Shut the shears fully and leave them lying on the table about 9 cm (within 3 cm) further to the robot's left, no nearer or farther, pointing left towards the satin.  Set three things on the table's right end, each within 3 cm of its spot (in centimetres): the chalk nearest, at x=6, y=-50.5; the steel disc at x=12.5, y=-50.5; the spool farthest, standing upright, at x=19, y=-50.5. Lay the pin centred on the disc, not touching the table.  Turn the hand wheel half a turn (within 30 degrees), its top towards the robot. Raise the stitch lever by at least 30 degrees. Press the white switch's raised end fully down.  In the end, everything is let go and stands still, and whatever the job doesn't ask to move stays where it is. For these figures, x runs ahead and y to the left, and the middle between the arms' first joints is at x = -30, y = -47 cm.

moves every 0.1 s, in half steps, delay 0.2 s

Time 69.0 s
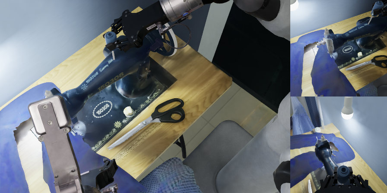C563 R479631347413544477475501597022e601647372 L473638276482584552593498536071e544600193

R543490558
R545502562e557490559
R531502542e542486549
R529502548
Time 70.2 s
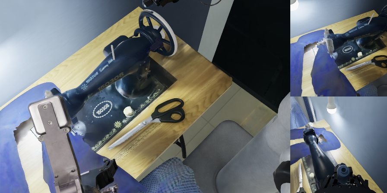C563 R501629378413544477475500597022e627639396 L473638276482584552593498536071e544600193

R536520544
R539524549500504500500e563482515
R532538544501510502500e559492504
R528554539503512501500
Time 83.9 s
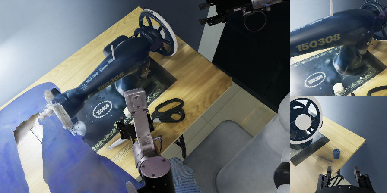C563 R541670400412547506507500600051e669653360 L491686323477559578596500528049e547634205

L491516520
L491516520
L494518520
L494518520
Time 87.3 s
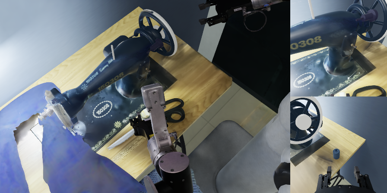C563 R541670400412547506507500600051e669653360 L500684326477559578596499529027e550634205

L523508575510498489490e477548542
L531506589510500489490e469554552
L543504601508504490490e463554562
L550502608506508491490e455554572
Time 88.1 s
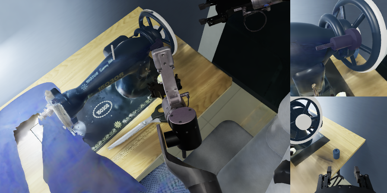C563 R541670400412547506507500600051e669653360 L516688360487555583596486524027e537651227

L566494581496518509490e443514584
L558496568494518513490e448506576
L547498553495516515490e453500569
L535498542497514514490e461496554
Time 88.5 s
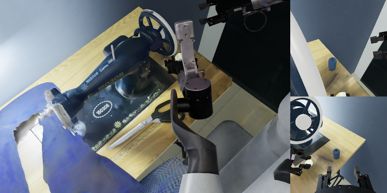C563 R541670400412547506507500600051e669653360 L529688376494557582599492513027e527655242

L524500528496510512490e471496541
L513500518497506507490e483496527
L507500507e493498511
hold
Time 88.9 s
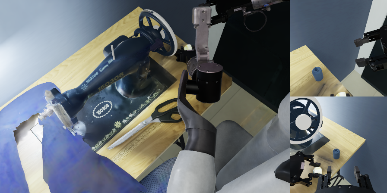C563 R541670400412547506507500600051e669653360 L534688382495559581600499507027e521654251

hold
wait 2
L497506502
L492510502
L489510505
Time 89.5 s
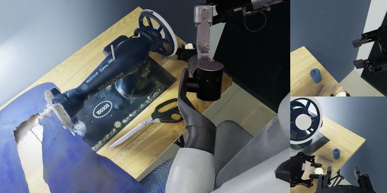C563 R541670400412547506507500600051e669653360 L534688383496559581600500506027e520654252

L490510504
L490508504
L492508502
L490506504
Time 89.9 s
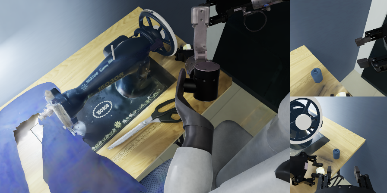C563 R541670400412547506507500600051e669653360 L533690383496559581600499506027e519654252

L492506502
L492506502
L494506501
L494504501
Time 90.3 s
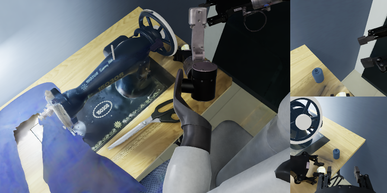C563 R541670400412547506507500600051e669653360 L532691384496559581600499506027e519654253

L496504500
L496504500
L496506500
L496506500
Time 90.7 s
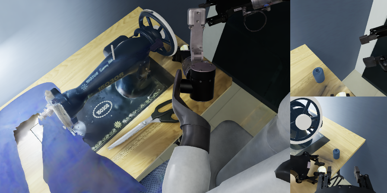C563 R541670400412547506507500600051e669653360 L531692384496559581600499506027e519654253

L497504502
L497504502
L497504502
L497504502
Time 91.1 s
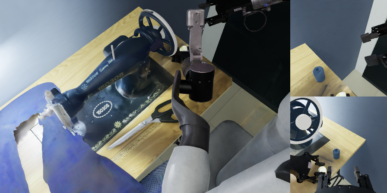C563 R541670400412547506507500600051e669653360 L531693384496559581600500506027e519654253

L497504502
L499502503
L498504501
L498504501500500500514
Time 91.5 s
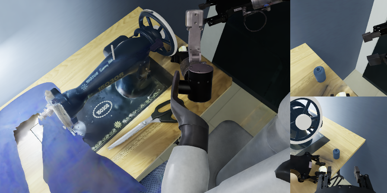C563 R541670400412547506507500600051e669653360 L530694385496559581600500506027e519654253

L500504500498500501512
L500502500498500501509
hold
hold
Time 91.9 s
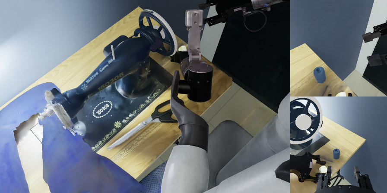C563 R541670400412547506507500600051e669653360 L530694385496559581600500506038e519654254

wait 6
L499492503
L499482505
L501484506
L502486508
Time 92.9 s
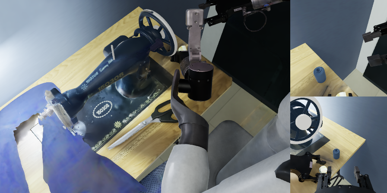C563 R541670400412547506507500600051e669653360 L530694385495560580600500506038e519654254

L500490504
L500490504
L500490504
L501494502
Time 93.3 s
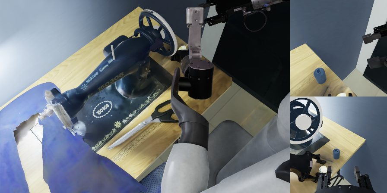C563 R541670400412547506507500600051e669653360 L530693385495560580600500506038e519654254

L501496502
hold
hold
hold
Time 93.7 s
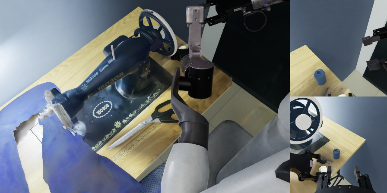C563 R541670400412547506507500600051e669653360 L530692386495559580600500506038e519654254

L500500500502500499478
L500500500502500499477
L499504498498500501485
L499504498498500501492
L499502498500500500492
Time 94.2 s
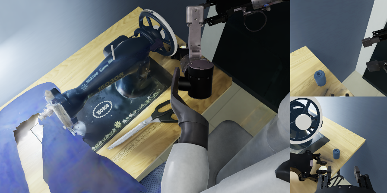C563 R541670400412547506507500600051e669653360 L530692386496558581600500506024e519654254

L499502498500500500492
L502498496
L506494494
L507490493
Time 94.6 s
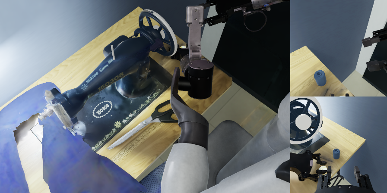C563 R541670400412547506507500600051e669653360 L530692386496559581600500506024e519654254

L506486494
L510490489
L514494484
L516498481
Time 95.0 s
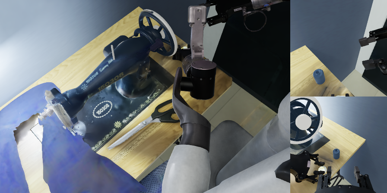C563 R541670400412547506507500600051e669653360 L531690384495559581600500506024e519654253

L519498481
L519498481
L519498481
L516500481
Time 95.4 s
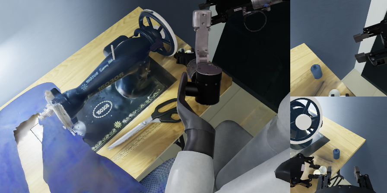C563 R541670400412547506507500600051e669653360 L535690380495559581600500506024e520654249

L516500481
L516504483
L515508486
L514512489
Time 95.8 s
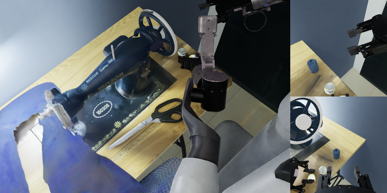C563 R541670400412547506507500600051e669653360 L538691376495559581600500506024e521653246

L513514490
L509510492
L504506495500500500515
L504504495498500501515
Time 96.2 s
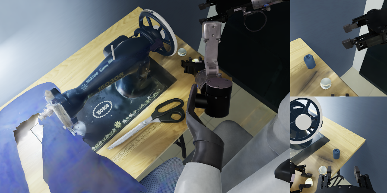C563 R541670400412547506507500600051e669653360 L540693374495558581600500506024e522653244

L503504498500500500511
hold
hold
hold
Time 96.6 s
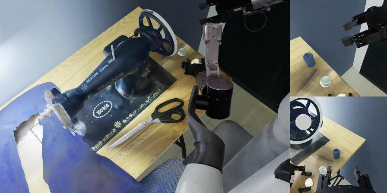C563 R541670400412547506507500600051e669653360 L540694374495559581600500506038e522653244

hold
L501490497
L501482495
L500478493
L500478493
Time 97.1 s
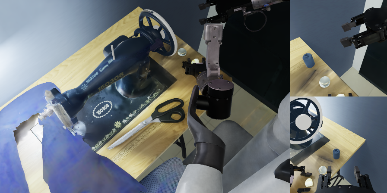C563 R541670400412547506507500600051e669653360 L541692373495558581600500506038e522653243

L497476488500500500477
L497476483500500500477
L495478480500500500484
L495484484
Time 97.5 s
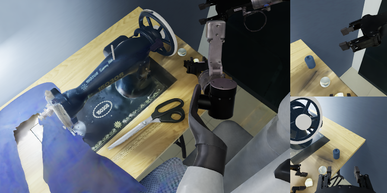C563 R541670400412547506507500600051e669653360 L541689371496558581600500505024e521652242

L496492493
L497496499
hold
hold
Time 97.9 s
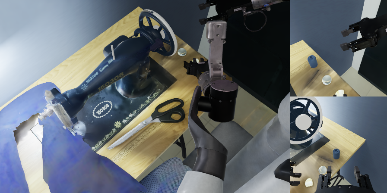C563 R541670400412547506507500600051e669653360 L540686369496559581600500505015e521651239

L495500499e503500498
L482500494501498497500e506498487
L467502488e509494476
L449502477501498497500e512488462
L437504466500500496500e516484453
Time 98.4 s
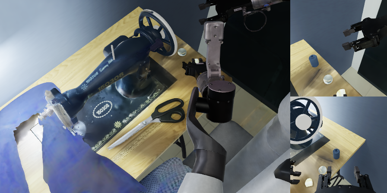C563 R541670400412547506507500600051e669653360 L537686368497558581600499505015e522650236

L428506455e518478445
L422506445497500499500e517474443
L423506435496504500500e517468443
L425504426495506503500e517464443
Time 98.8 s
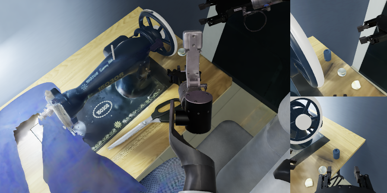C563 R541670400412547506507500600051e669653360 L525687360500559581600496503015e525646227

L431502422493508504500e514462447
L441502423490508504500e511462453
L449500428490508506500e508466460
L460498438490508506500e506470468
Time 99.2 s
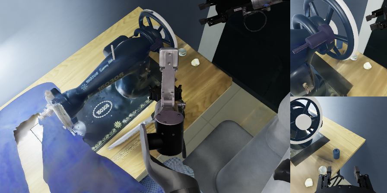C563 R541670400412547506507500600051e669653360 L512687345504562578600497497015e527640217

L474496453492506502500e503476477
L485498472495504503500e502486487
L493500488e501494495
hold
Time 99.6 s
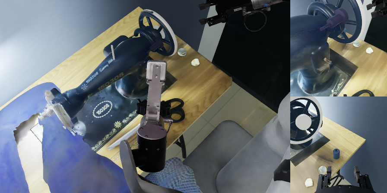C563 R541670400412547506507500600051e669653360 L507687335506567574600500492015e528635212

hold
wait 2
L498502508
L497504518
L498506524
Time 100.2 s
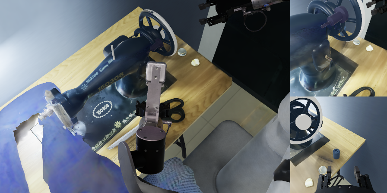C563 R541670400412547506507500600051e669653360 L506687335506567574600500492015e528635212

L497506525
L497506525
L497506525
L498506524
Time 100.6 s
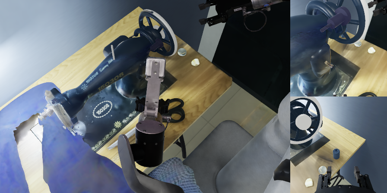C563 R541670400412547506507500600051e669653360 L506688340506567574600500491015e527638216

L498506524
L497508523
L498510520
L499514514
